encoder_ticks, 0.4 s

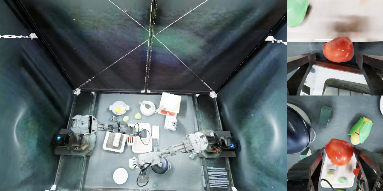R joints 15 35 -28 1 83 -78, -139 27 113, -1 -3 -100, -7 100 -3, 47. L joints 5 15 23 3 54 -1, 42 125 27, 4 8 -100, -100 -5 -4, 64. Camera -227 52 1259, 45 -3 -89, 1 -100 3
2222,2452,1725,2061,2995,1161,47,2106,2224,2308,2088,2667,2039,64

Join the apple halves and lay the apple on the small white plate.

2222,2452,1725,2061,2995,1161,40,2098,2245,2313,2090,2653,2036,65
